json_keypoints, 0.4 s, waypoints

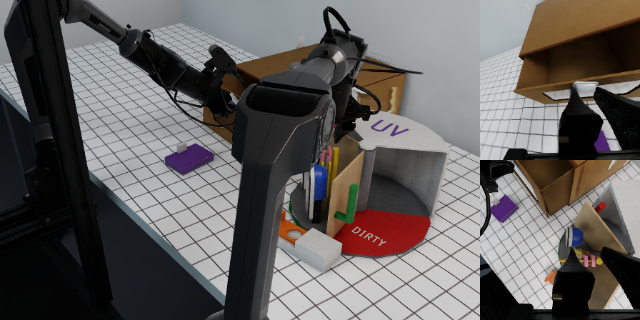R 405 -21 168, 26 35 -90, 79 -62 -1, 47. L 399 274 123, 77 17 -62, -4 -95 -31, 32. Camera -207 -587 626, 51 68 -53, 80 -60 0
{"right": {"points": [373.9, -63.5, 276.1, 378.9, -0.6, 168.8, 431.5, -41.8, 167.9]}, "left": {"points": [306.9, 253.1, 197.4, 397.8, 249.3, 115.0, 399.8, 298.6, 131.2]}}

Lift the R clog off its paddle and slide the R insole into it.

{"right": {"points": [376.1, -45.0, 257.7, 380.2, 17.8, 150.0, 434.0, -23.6, 149.4]}, "left": {"points": [268.4, 253.8, 199.1, 359.6, 264.6, 121.1, 360.3, 283.6, 127.2]}}
